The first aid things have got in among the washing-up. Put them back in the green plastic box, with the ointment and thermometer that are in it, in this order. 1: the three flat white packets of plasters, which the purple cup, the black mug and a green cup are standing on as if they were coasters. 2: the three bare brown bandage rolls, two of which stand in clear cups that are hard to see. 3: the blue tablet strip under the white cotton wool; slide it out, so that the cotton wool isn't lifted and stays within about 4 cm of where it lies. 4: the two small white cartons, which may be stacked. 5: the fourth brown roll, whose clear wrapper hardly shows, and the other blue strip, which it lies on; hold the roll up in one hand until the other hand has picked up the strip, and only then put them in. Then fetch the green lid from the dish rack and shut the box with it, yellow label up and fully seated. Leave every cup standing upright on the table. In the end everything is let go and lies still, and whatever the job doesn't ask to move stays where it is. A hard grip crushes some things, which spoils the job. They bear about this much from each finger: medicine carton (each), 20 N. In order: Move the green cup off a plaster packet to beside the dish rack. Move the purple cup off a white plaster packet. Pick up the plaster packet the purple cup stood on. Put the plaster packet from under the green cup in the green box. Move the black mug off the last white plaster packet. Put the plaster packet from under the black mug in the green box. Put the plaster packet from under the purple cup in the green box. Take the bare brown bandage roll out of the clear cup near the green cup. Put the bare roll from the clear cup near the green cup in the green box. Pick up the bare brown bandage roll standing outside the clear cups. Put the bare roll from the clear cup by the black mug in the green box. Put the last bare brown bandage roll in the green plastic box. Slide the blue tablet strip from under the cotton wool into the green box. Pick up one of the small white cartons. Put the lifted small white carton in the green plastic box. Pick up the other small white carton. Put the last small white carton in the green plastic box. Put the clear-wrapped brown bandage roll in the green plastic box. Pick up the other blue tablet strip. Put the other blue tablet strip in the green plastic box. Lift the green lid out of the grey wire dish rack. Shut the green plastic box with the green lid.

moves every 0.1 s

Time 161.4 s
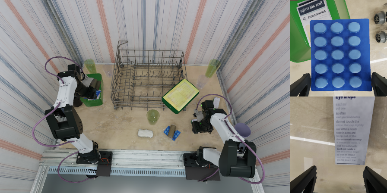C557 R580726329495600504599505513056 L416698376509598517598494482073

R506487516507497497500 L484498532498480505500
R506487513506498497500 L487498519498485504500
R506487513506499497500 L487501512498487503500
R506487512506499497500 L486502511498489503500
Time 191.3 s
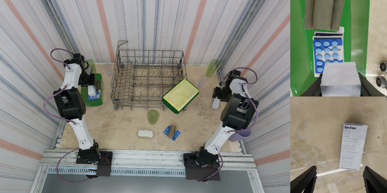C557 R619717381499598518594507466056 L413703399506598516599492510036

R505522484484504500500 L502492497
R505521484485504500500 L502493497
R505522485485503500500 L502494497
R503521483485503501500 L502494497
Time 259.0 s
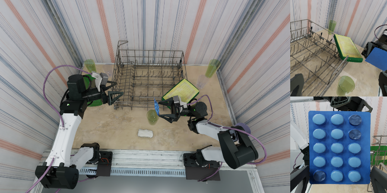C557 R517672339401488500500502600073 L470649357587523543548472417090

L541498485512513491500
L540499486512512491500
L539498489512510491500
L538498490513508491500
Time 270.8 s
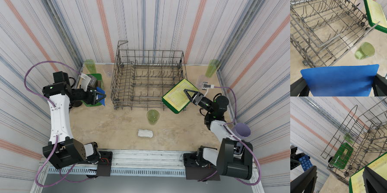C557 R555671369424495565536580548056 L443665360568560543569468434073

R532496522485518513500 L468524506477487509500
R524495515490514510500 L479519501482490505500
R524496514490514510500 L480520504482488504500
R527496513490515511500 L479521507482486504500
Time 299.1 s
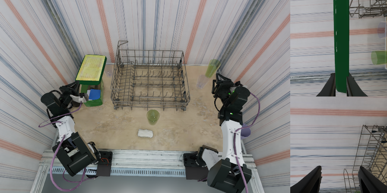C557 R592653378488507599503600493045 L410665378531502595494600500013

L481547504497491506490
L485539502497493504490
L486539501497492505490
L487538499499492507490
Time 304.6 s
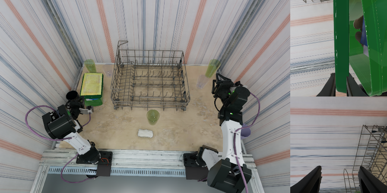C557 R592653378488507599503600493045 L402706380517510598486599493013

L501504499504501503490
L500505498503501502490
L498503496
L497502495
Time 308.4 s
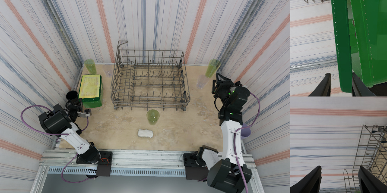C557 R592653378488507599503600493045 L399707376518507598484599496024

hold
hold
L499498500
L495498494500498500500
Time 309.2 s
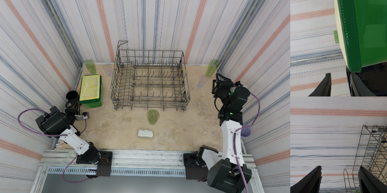C557 R592653378488507599503600493045 L395709370514509599486599493024

L496495490500500502526
L498495491500500502526
L497494491500500502514
L497493492
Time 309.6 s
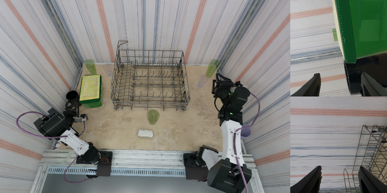C557 R592653378488507599503600493045 L393710367513510599486599492049

L497494493
L498494493501500501500
L498493493
L499493496
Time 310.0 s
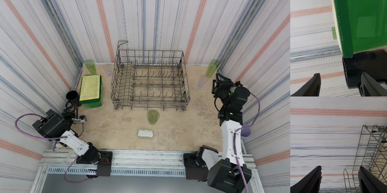C557 R592653378488507599503600493045 L391710365513510599486599492049

L501492498
L502492500
L501492500
L501493500
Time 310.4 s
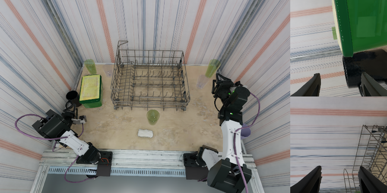C557 R592653378488507599503600493045 L392710365513510599486599492049

L501493500
L500493500
L500493500
L500493500
L500493500
L500493500
L500494500
L500496500
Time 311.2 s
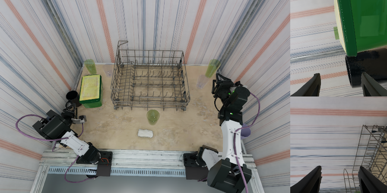C557 R592653378488507599503600493045 L392708365513509599485599493049

hold
hold
hold
hold
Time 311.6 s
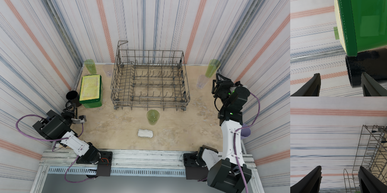C557 R592653378488507599503600493045 L392708365513509599485599493049

hold
hold
hold
hold
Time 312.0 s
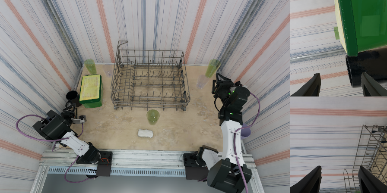C557 R592653378488507599503600493045 L392708365513509599485599493049

hold
hold
hold
hold
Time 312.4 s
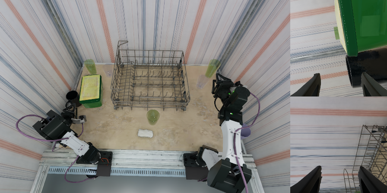C557 R592653378488507599503600493045 L392708365513509599485599493049

hold
hold
hold
hold
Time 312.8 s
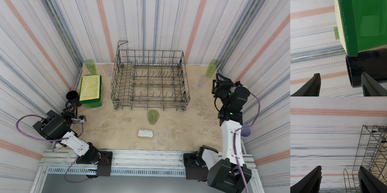C557 R592653378488507599503600493045 L392708365513509599485599493049

done
